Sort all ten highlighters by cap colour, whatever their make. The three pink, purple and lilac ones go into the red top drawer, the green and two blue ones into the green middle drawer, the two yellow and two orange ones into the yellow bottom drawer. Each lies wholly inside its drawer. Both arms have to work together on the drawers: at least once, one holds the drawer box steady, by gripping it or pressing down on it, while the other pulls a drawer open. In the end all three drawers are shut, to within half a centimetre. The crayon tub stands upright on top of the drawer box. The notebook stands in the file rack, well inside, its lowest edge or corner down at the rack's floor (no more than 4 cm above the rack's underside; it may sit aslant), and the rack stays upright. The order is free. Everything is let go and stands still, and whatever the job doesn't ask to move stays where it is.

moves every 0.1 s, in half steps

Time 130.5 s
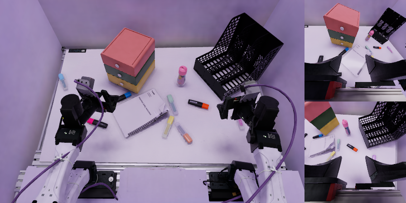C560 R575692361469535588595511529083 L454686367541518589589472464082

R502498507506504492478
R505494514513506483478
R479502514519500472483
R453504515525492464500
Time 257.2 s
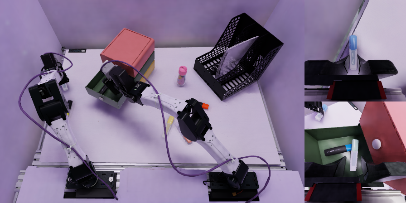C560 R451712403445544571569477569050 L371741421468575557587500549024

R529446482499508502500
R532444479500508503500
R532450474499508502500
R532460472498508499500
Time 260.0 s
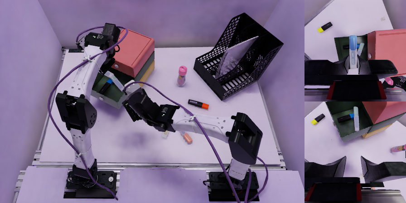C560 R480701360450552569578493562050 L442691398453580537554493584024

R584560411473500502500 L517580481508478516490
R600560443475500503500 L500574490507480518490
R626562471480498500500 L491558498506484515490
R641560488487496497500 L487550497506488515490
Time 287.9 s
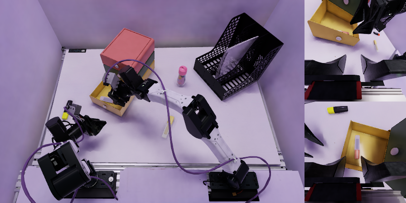C560 R451721383421558519522498597050 L439724356560520578574450456050

R526438492512504504500
R529444492513504503500
R529446492513504503500
R530450490512504501500
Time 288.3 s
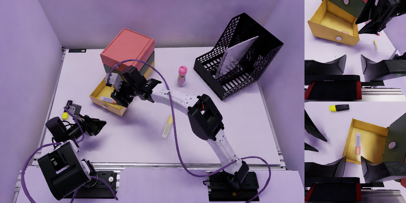C560 R455718381422559520522497597050 L439724356559520578574450456050

R535454487510504500500
R542460482510504497500
R555466474506504492500
R564470469506504489500
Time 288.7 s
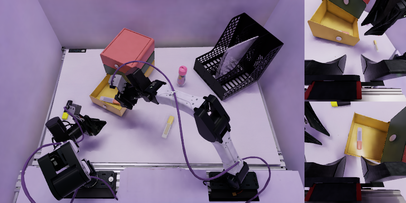C560 R461716377424562520522496597050 L439724356559520578575450456050

R582470462505502486500 L508508499488494496500
R603472455505502484500 L516516499476488492500
R626470441502498484500 L542518495463486492500
R645470433500494487500 L566518490454488495500
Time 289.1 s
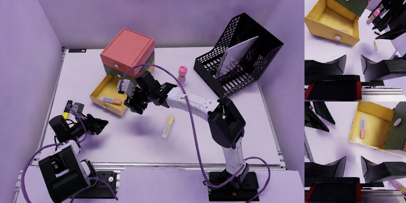C560 R476714368429567519521495598050 L443725356558525577575448460050

R663474439499494489500 L589516486443490502500
R668482446497494490500 L597518486435490508500
R671492462498496493500 L597514489431488520500
R672504471495496496500 L590516491432486533500
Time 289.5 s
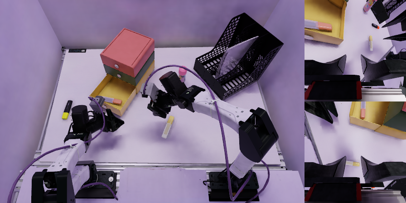C560 R502710362431570519522495597050 L462723355562545564576445465050

R669512491495496504500 L590516491439482549500
R665514506494496508500 L588518494446478560500
R655522529496496512500 L595516495465474569500
R647528543496494512500 L597508499484472573500
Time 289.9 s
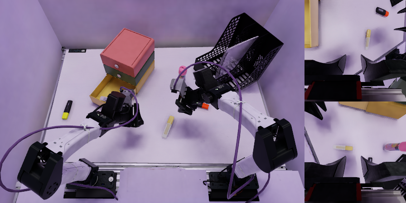C560 R530711369431568523528496596050 L485723353549572548587460470050

R630542550496494512500 L603512501505472569500
R620556555497492510500 L606514504519474563500
R593562567503492510500 L600520511530476543500
R573552582513492510500 L600520521536480525500
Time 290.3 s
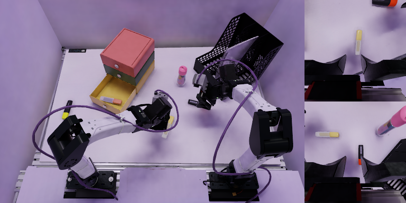C560 R551721379430567524533500595050 L508726350529580553594488467050

R543544571515492507500 L570524524535486514500
R528544559515494504500 L552524528531490509500
R508540529505496504500 L527522521518494506500
R499534507495500504500 L511518511509496505500
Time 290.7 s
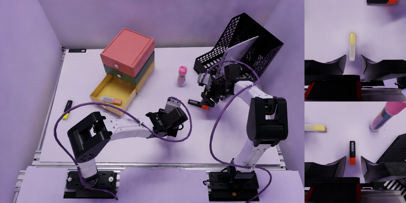C560 R557729387430567526532497595050 L516732350523577559594498466050

R496520499495502504500 L504506511504494501500
R495512496495502504500 L501498508506494499500
R496508495 L501494511506494499500
R496508492495500504500 L500494510506494499500
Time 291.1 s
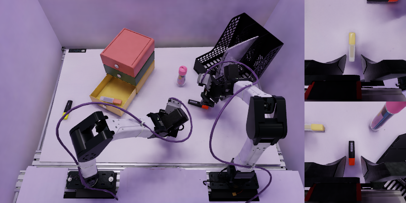C560 R557729387430566526532496595050 L516733350522577559594499466050

R496508492495500504500 L499494512506494499500
R496508492495500504500 L499494512506494499500
R496508492495500504500 L500494510506494499500
R496508492495500504500 L501494508504496498500
R496506492495500504500 L501496506
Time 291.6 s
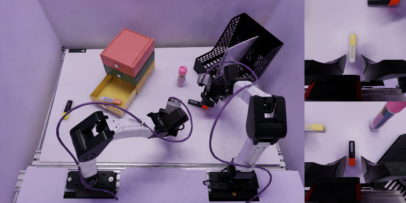C560 R556730387430566525532497595050 L516733351521576561595500467050

R498504493
R499504494
R499504494
R501504496
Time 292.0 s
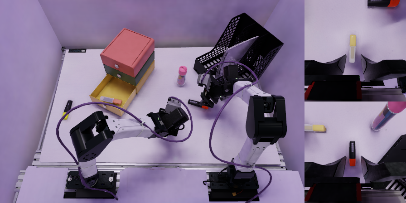C560 R556730387429566525532499595050 L516732352521576562595499468050

R501504496
hold
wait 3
R498508509501504498500 L510508503500508497500
R497518518504506498500 L521516506501514493500
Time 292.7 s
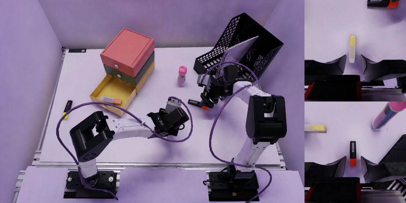C560 R556731386429566525532500595050 L517732352522575562595498468050

R494530518504506498500 L519530507501516496500
R489538517507504498500 L509548507498518499500
R489534517507500498500 L491560505496514505500
R488528516508498496500 L479562504495512509500
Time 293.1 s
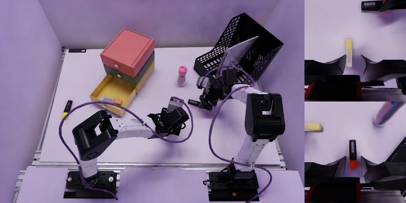C560 R556737387429565525535502594050 L520735354528573563593496464050

R487518510508496496500 L473550502494506511500
R487514500505494496500 L471542498494502511500
R488508499504494495500 L472536494494500511500
R490502503504496495500 L473534492493502509500
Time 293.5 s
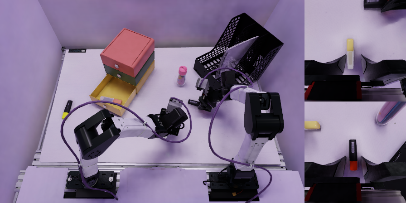C560 R555739386429565525535502594050 L519737355527573562593497463050

R491500505505496496500 L475532493493502509500
R491500505505496496500 L475530493494502508500
R491500505505496496500 L475530493494502508500
R491500505505496496500 L476530492494502508500
R492500507505496496500 L481526493494502508500
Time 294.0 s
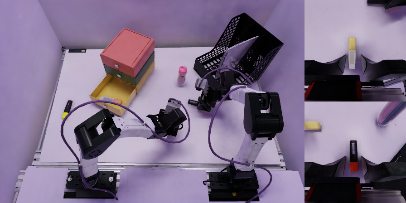C560 R554739386428565524533502594050 L517740354525575562593498464050

R498500506505498496500 L491516495496502505500
R502500507 L498506496
R504500505
R503500502
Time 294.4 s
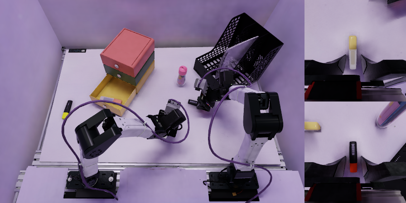C560 R554739387429566525533500594050 L516741354525576560593499463050

hold
hold
hold
hold
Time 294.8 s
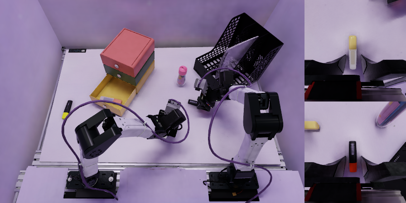C560 R554739387429566525533500594050 L516741354525576560593499463050

L498500499500500500460
L498500499500500500460
L498500499500500500461
L500500500500500500476
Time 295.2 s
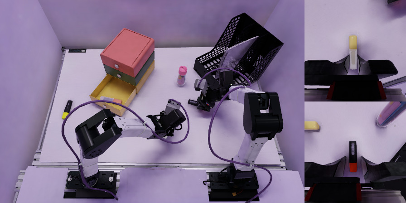C560 R554740387429566525533500594050 L516741354525576560593499463025

L500500500500500500476
L500498500500500500476
hold
L502500501
L495504496498502503490
L489508491497504508490
L485498486494508508490
L483488482493514509490
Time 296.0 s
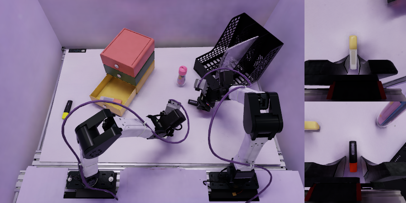C560 R554740387429566525533500594050 L516741354525576560592500462024

L461464492494526511490
L439440504496538512490
L411418530503552510490
L405404551509566507490
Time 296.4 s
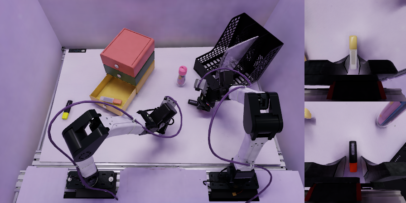C560 R554740387429566525533500594050 L505735356529579554586504449024

L404412555515576507490
L410428552515584509490
L416444544516588512490
L422452538513590513490
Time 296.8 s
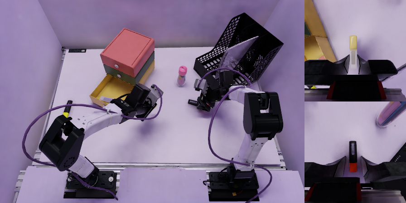C560 R554740387429566525533500594050 L488725367540578549567511427024

L428452538513590510490
L434442540512590507490
L444426550514588501490
L450422558516586499490
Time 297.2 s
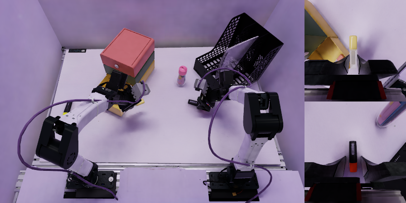C560 R554739387429566525533499594050 L472719375549579536538518409024

L449442556510584500490
L444462550504580501490
L439480549504578501490
L435490551506574499490
